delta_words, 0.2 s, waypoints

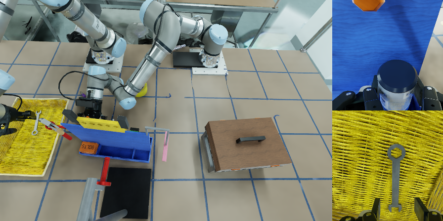R -650 737 343, -6 95 31, -98 1 -22, 51. L -328 737 273, -9 50 -86, -99 1 11, 47. Camera 813, 5 87 49, 100 -5 0

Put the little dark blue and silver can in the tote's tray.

R right 0 tipaway 0 close 1 L down 5 near 2 tipaway 0 close 40
